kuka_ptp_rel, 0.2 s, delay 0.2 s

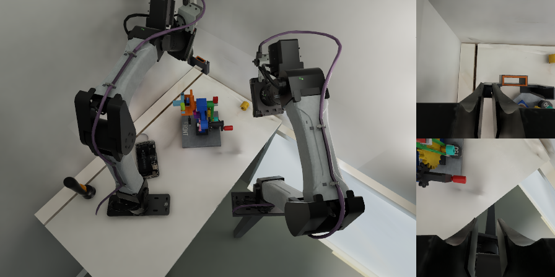R joints 6 61 76 -74 -5 -2, 207 -170 242, 50 14 -86, 18 -98 -6, 25. L joints -16 99 94 -33 16 15, 448 35 241, 64 -48 -59, -61 -79 -3, 10. Camera -192 -8 837, 47 -2 -88, -2 -100 1

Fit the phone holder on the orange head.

R: GRIP(25.3)
L: PTP_REL {A1 1.52, A2 -0.09, A3 5.67, A4 -10.18, A5 6.07, A6 8.48}
L: GRIP(0.0)
